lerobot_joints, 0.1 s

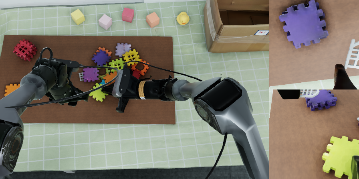R joints 37 138 -70 -57 -46 25, 339 111 30, 18 87 -46, 98 -22 -3, 0. L joints -14 103 -55 0 47 -4, 290 222 75, -2 1 -100, -18 -98 -1, 28. Camera -3 24 971, 34 -1 -94, -2 -100 0
{"right_j1.pos": 37.0, "right_j2.pos": 137.9, "right_j3.pos": -69.8, "right_j4.pos": -57.1, "right_j5.pos": -45.5, "right_j6.pos": 25.4, "right_grip.pos": 0, "left_j1.pos": -13.7, "left_j2.pos": 102.7, "left_j3.pos": -55.2, "left_j4.pos": -0.2, "left_j5.pos": 46.7, "left_j6.pos": -4.5, "left_grip.pos": 28}

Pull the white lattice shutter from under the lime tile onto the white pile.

{"right_j1.pos": 39.1, "right_j2.pos": 134.0, "right_j3.pos": -74.0, "right_j4.pos": -62.7, "right_j5.pos": -39.7, "right_j6.pos": 34.7, "right_grip.pos": 0, "left_j1.pos": -8.1, "left_j2.pos": 102.5, "left_j3.pos": -56.1, "left_j4.pos": -0.9, "left_j5.pos": 47.6, "left_j6.pos": -8.0, "left_grip.pos": 17}
